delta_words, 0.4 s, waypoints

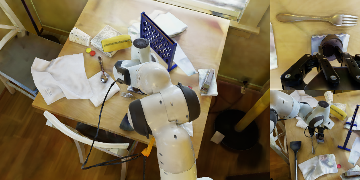R 27 1308 696, -1 100 -4, -94 1 35, 29. Camera 1367, 0 89 45, 100 0 0

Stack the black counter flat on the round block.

R left 2 up 5 away 4 tipaway 2 cw 1 tipright 1 close 29
